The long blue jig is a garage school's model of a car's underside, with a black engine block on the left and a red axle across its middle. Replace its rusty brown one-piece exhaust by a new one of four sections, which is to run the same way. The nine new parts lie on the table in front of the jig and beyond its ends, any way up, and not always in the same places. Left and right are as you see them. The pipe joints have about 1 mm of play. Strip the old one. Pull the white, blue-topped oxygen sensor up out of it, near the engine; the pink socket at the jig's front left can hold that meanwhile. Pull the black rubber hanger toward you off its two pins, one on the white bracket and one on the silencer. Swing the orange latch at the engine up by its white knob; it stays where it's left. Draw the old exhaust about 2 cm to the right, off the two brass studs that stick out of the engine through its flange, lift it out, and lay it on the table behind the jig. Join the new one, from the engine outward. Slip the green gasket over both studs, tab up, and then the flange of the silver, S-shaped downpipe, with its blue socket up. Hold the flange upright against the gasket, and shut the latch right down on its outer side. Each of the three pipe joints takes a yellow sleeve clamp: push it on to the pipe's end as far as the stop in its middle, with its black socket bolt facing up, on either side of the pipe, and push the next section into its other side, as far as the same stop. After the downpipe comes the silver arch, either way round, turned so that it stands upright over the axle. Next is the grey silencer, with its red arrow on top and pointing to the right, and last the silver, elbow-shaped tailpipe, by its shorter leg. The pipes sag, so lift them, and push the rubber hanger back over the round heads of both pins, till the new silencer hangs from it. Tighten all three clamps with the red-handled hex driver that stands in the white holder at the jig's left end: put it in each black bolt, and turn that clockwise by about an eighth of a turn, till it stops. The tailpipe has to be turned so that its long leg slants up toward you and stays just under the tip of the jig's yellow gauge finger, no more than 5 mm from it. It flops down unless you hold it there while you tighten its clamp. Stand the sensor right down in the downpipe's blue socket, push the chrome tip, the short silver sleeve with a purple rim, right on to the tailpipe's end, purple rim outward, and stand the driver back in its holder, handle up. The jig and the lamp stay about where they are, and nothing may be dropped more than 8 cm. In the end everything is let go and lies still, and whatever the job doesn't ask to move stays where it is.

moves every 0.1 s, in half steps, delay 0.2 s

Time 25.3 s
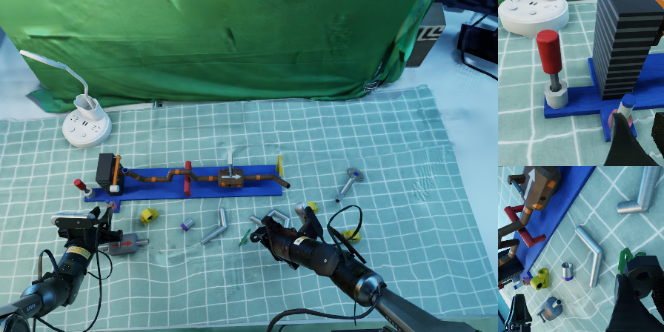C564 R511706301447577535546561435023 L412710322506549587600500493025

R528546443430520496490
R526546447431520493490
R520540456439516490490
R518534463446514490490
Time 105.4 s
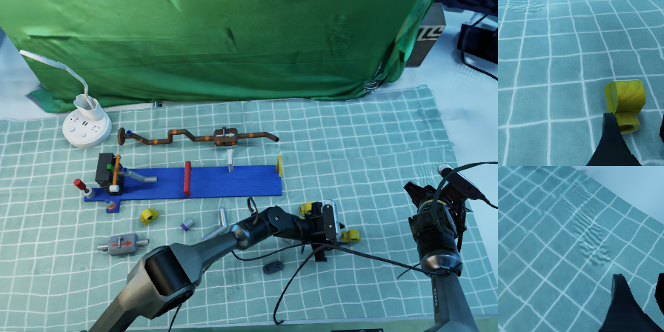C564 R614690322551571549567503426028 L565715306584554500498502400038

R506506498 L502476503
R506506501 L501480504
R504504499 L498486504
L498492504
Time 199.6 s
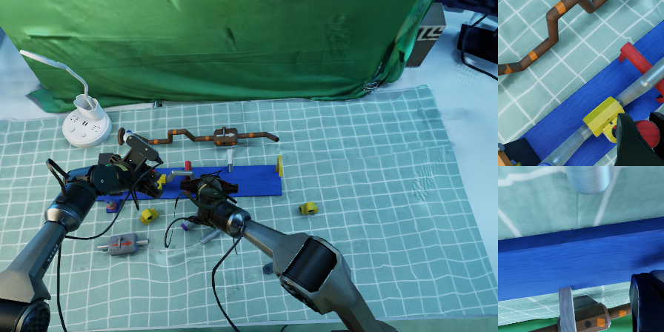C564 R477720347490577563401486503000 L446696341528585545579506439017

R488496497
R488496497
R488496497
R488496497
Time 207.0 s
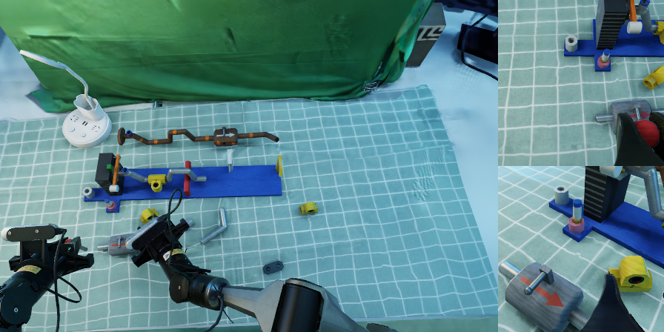C564 R441709313444547569577498564041 L411680294499577563600499503017

R510516510490498497500
R509514509493498497500
R505508504
R503506500
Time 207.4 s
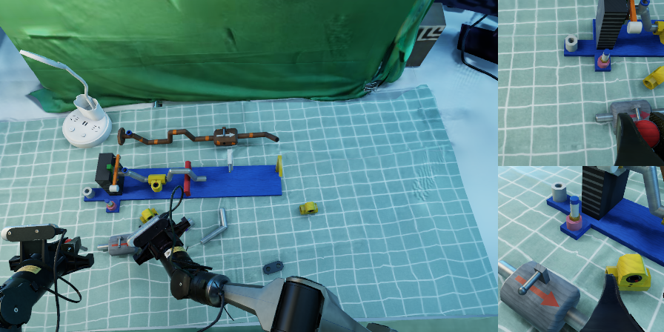C564 R442711314444549567577500564041 L411680294499577563600499503017

R503504498
hold
hold
R498494501
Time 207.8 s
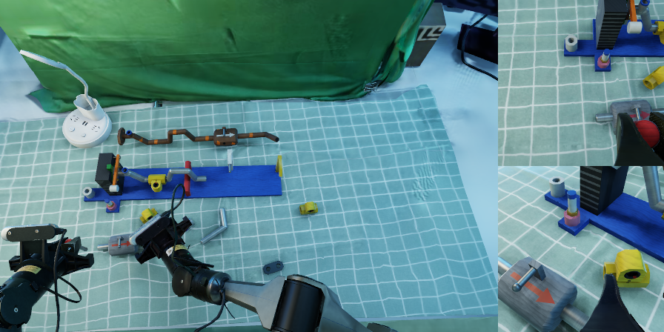C564 R443712314445551566577500564041 L411680294499577563600499503017

R498494501
R498494501
R498496501
R498496501
R498496501
R498496501
R496500508
R493504517
R486508525500502503500
R481518531
R479526530
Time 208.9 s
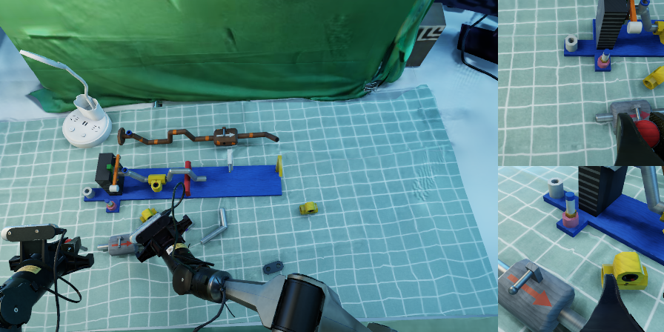C564 R442711316444550567577501564041 L411680294499577563600499503017

R480528524
R486524515
R490520510
R494516505499500498492
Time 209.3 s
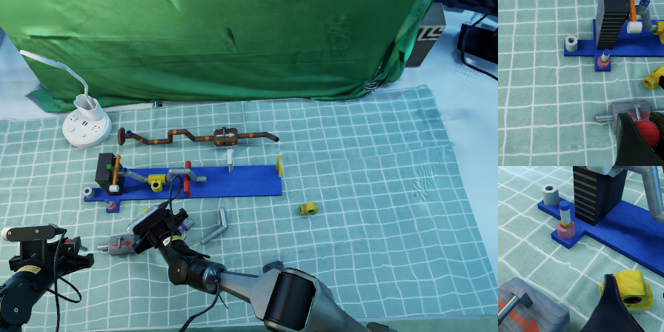C564 R439714320444549567577501564041 L411680294499577563600499503017

R497514502499500498492
R498512501499502498495
R498512501
R498512501
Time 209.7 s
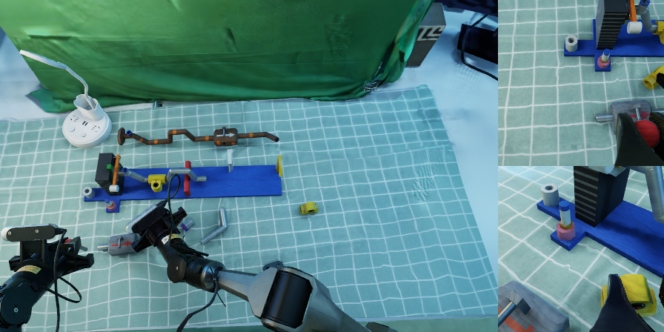C564 R438714321444549567577501564034 L411680294499577563600499503017

R500514500
R500512500499500498495
R499506498500500500495
hold
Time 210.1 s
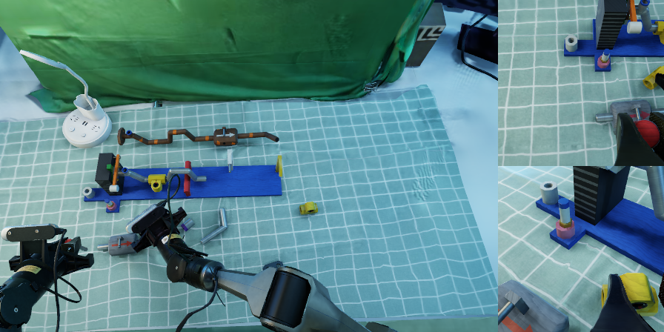C564 R438716321444550567577501564032 L411680294499577563600499503017

hold
hold
hold
R500498500500500500481
R500498500500500500481
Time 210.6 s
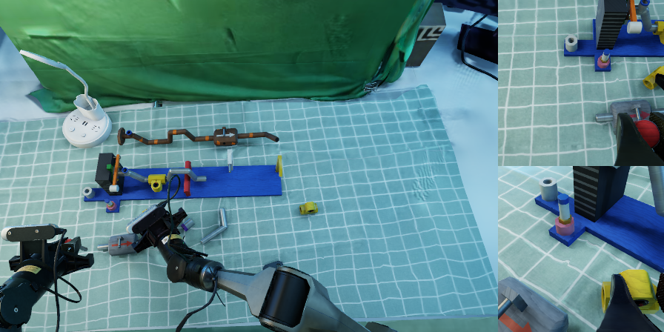C564 R438716321445550567577501564029 L411680294499577563600499503017

R500498500500500500488
R500498500500500500488
R500498500500500500488
R500482500
R500468500
R500454497
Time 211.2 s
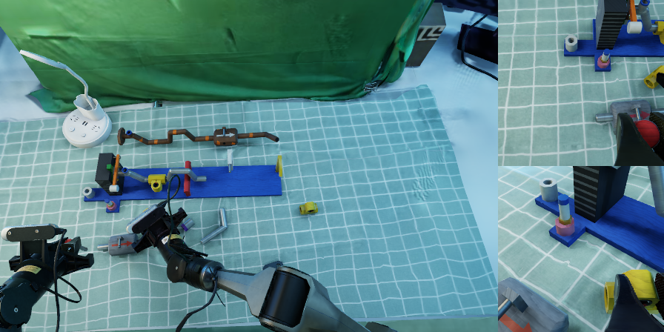C564 R438716321445550567577501564024 L411680294499577563600499503017

R499442498
R496450498
R496466498
R497480495
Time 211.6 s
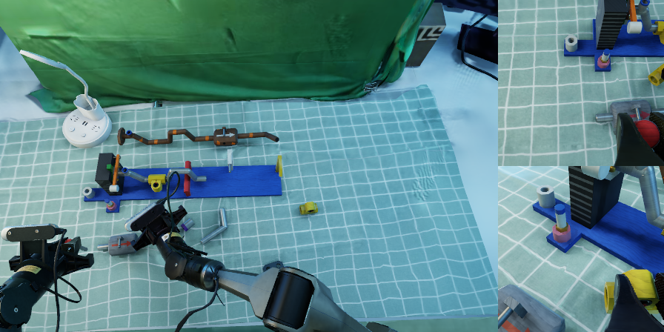C564 R439711322446550567578500563024 L411680294499577563600499503017

R497484495
R497484495
R498484497
R496488498
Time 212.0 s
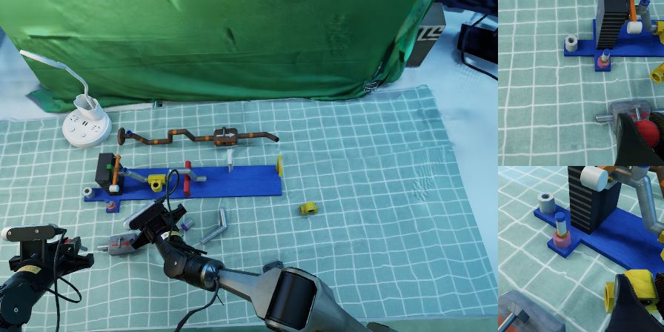C564 R439710322446550567578500563024 L411680294499577563600499503017

R499492498
hold
hold
hold
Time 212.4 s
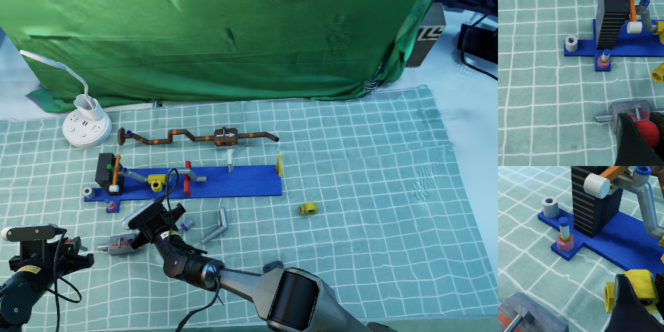C564 R438708321445550567577501563024 L411680294499577563600499503017

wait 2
R505484494504494499490 L505488511502498496490
R508468487508488497490 L511474522501496492490
R520428476520474493490 L525444549505492479490
R529398469529464489490 L537422572505488469490
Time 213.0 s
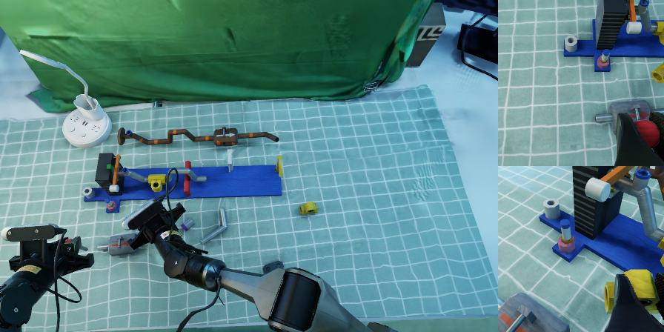C564 R439706320443549566576500565024 L412678295499577564600498503017

R540382466537454483490 L555420591500484458490
R546380472544452478490 L568422599494482450490
R550394477549452472490 L584438597487480448490
R549408479553454467490 L596454593481478447490
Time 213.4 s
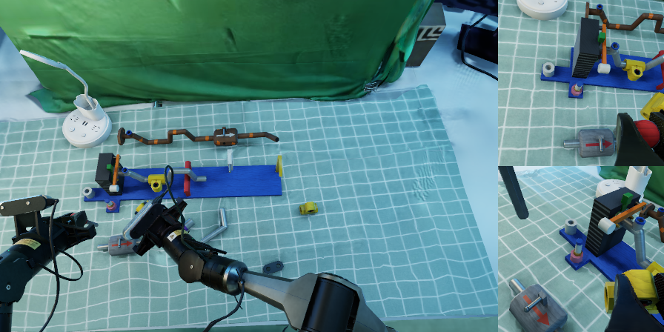C564 R444686315431541559558483580024 L420664308511574566597477510017

R550426484553456464490 L606476582474478450490
R551438488555458463490 L606492572470480455490
R550456494554462459490 L600504554470482462490
R549468499555466456490 L593514544472482468490
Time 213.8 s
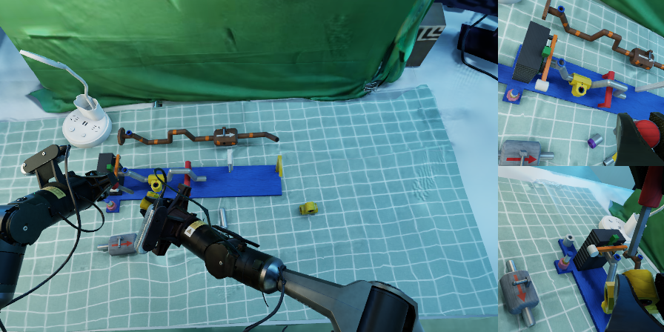C564 R452668311422537550527448581024 L439659324528577557583451527017

R547486508554468452490 L579520532475484476490
R548496512551470448490 L569520524477488482490
R548512519549474445490 L552520514481490487490
R547520525546476445490 L540518511484492492490
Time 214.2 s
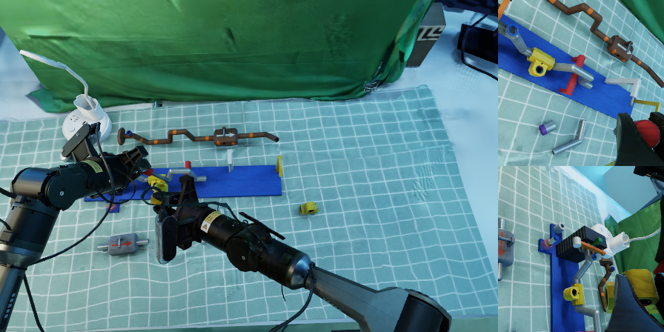C564 R459664311422542546500425566024 L451662329534580550573444540017

R543530533542478442490 L527514507489496495490
R542536538541478441490 L517510507493498497490
R543548543537478439490 L509506506
R541564547535480436490 L505504504
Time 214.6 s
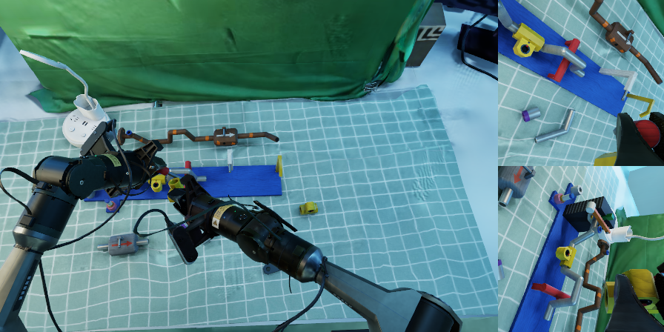C564 R466668315430554547466417545024 L456664329536582545569444546017

R540582552530482432490 L505502504
R540594555526482430490 L505502504
R539602558522482428490 L504502502
R539614558518482426490 L506496501
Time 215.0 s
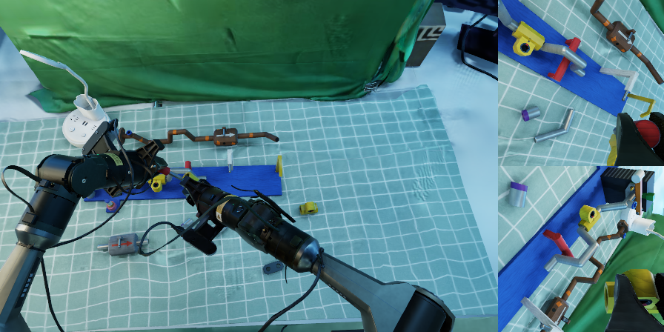C564 R473677322446567551434429524024 L456665330536582544569445546017

R539618558516484427490 L503496500
R539614561514484431490
R534604557512486437490
R531598554509488444490
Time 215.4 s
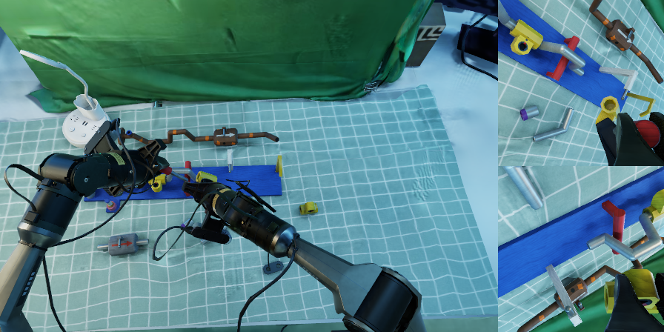C564 R479695330470579553409459509024 L457665330536582544569444546017

R524582544507490455490
R521570536504494465490
R515554528502496476490
R513544525502498482490
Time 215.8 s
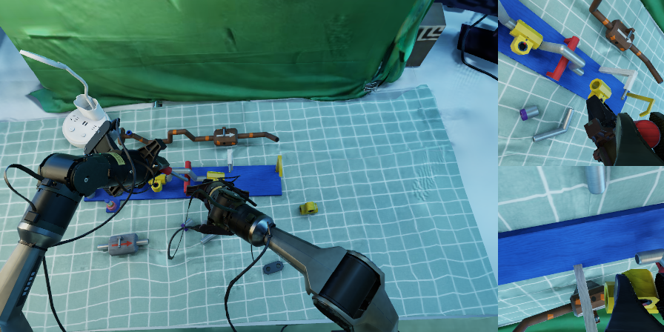C564 R483708337488583555401485501024 L457665330536582544569444546017

R510540520501498484490
R508538519501498484490
R501538514501498487490
R493536510500498490490
